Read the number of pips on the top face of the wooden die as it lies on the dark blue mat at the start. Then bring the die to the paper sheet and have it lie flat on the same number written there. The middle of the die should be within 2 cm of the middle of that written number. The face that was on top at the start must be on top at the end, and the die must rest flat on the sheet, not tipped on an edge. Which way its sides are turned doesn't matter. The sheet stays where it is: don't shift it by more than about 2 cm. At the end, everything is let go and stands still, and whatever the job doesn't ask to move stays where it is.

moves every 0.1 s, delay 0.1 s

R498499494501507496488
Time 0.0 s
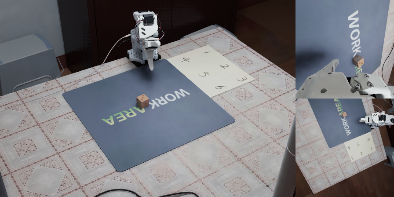C539 R500698534508579440474560576116

R494497487503516492488
R494495485503518491481
R493495484503518491488
R492496484502519491483
R493497484502519491489
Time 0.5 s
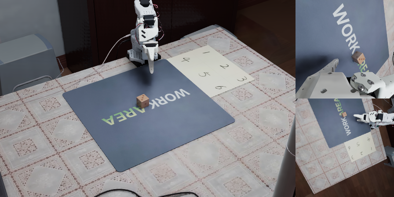C539 R499697527505583444501556583093

R492498484502519491483
R492497484502518491488
R493498485502518491483
R493498484502519491489
R492499485502519491487
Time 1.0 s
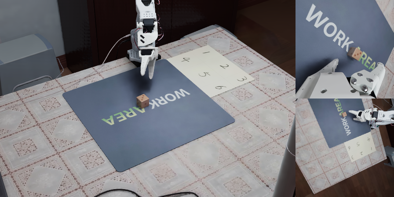C539 R497697520502586449536547580068

R492499485501519491492
R493501486502518491495
R493501487501518492500
R494499492500511495500
R495500493500510496500
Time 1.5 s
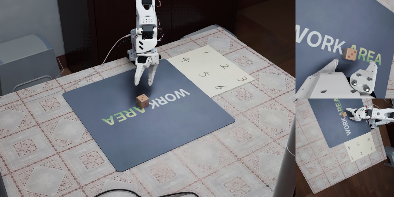C539 R495698513500588453564536568058

R495501493501513494500
R495501493501513494500
R496499496500508497500
R496501497500508497500
R496503496501512495500
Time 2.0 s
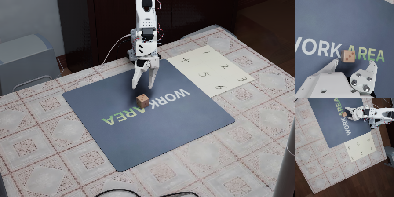C539 R495700510500589455576529558058

R496504495501513495500
R496501496500509497500
R497499498499504499500
R496498499
R496498499
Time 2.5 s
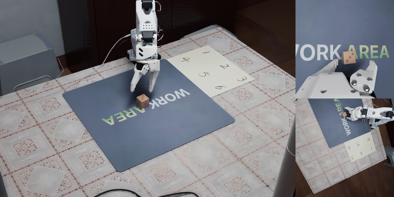C539 R495701509500590457584524549058

R497498499
R497498499
R497499499
R498499500
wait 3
R499507498
R499514496499501500500
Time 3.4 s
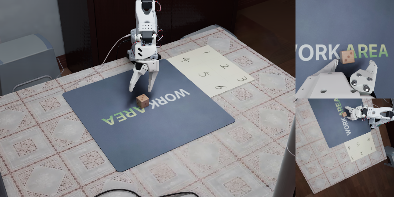C539 R494702509499590456584524548058

R499516497
R499515498
R499513499501500500492
R500511500501500500492
R500507501501500500460
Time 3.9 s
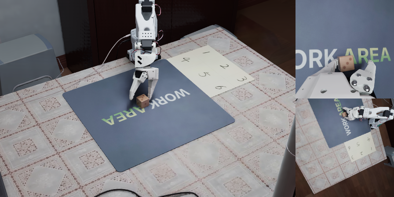C539 R493707505499588453585526546054

R500504503502500500460
R500502502502500500460
R500502502502500500469
R500502502501500500470
R500503503501500500470
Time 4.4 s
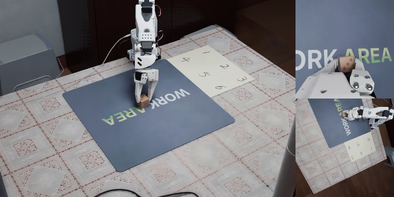C539 R493708505498588453585526546031

R501496502
R501492502
R504487503501498500490
R507482502499497500490
R505487499498498500490
R503494497
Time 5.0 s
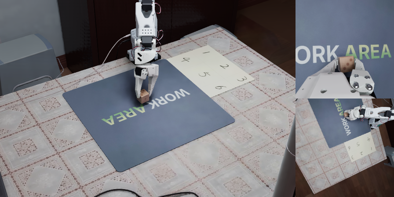C539 R494704508499590457585524547031

R502497498
R502497498
R502497498
R502497498
R501498499
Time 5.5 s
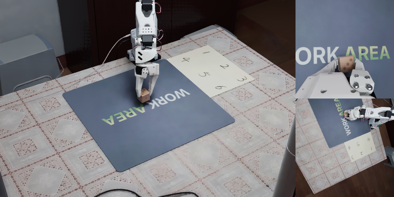C539 R494704507499590456585524547031

hold
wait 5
R513497505500494500490
R526494510500488500490
R530495513500485500490
R530498516502485500490
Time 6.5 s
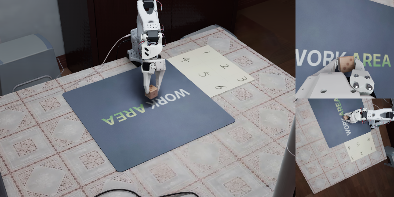C539 R502700508505588453579526556031

R531499516502484500490
R530500515501484501490
R530500515501483501490
R530500515501483501490
R530500515501483501490
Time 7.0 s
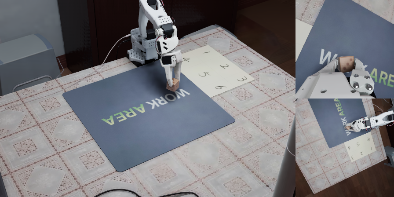C539 R519698516519588457558525577031

R530500515501484501490
R530501515501484501490
R531500513500484501490
R531502513500485501490
R531501513500485501490
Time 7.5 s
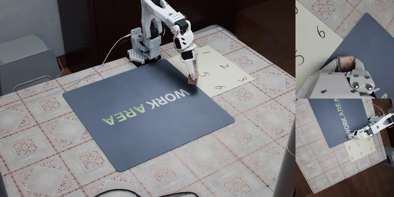C539 R536698524530589465532525591031

R530502513500486501490
R531503513500486501490
R530504513500487501490
R531504513500488501490
R531505513500489501490
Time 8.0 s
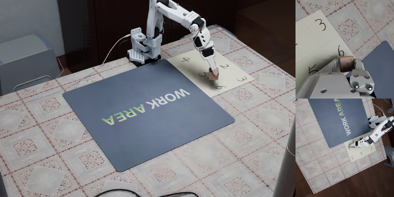C539 R552699531538589473509526596031

R530506513500489501490
R530507513500490501490
R528508512500491501490
R517506507500495500490
R513506505500496500490
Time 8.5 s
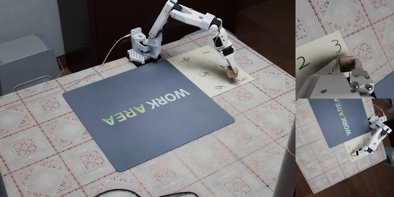C539 R568701538541589480491526596031

R514509505500496501490
R513510506500496501490
R510508504500497501490
R506506503
R503506502
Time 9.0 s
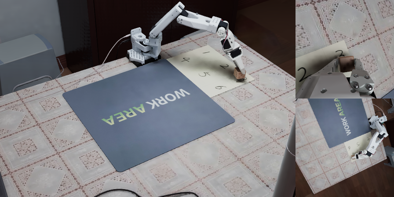C539 R574704540543589482486526595031

R502508501500499500490
R502509501
R502509501
R502510502500499502490
R502508501
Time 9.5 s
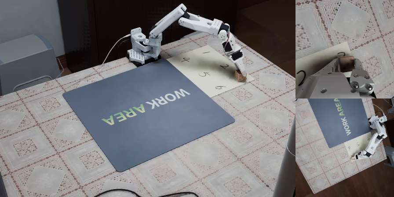C539 R575707541542589483484526595031

R501504500
R500503500
R499503500
R499504500
R499504500
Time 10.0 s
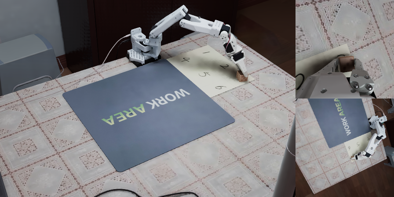C539 R577708541543588483484526595031

R498503500
R499503500
hold
hold
R499502501
hold
hold
R500500500500500500514
R500500500500500500506
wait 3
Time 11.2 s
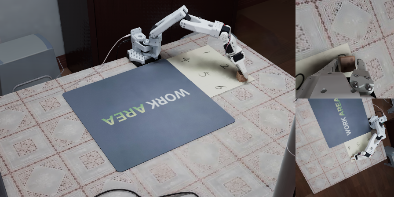C539 R576709541543589483484526595037

hold
R499497502500500499506
R499495503500500499506
R496487505500499500519
R494479505500499500516
R490475506500499500510
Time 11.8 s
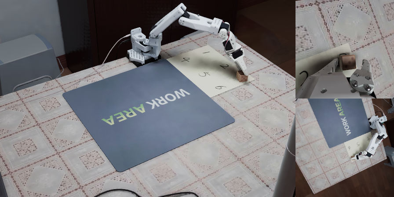C539 R575705543543589483483526595051

R486475507
R483476507
R480479508500499500500
R487490505
R496499501
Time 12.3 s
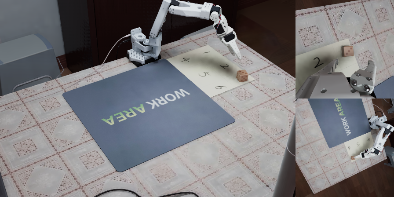C539 R568692546545588484483526595057

R499502501
hold
hold
R499501500
hold
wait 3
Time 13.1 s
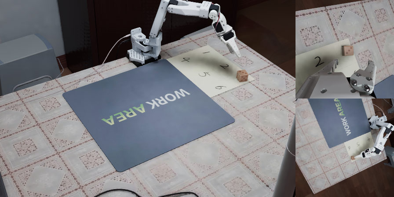C539 R568692546545588484483526595057

hold
hold
hold
hold
hold
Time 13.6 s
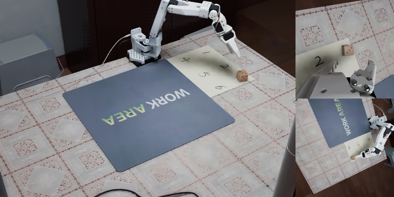C539 R568692546545588484483526595057

hold
hold
hold
hold
hold
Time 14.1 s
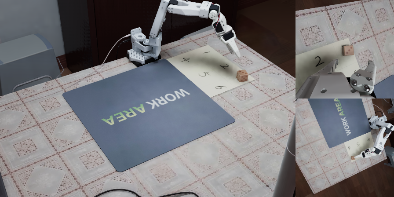C539 R568692546545588484483526595057

done
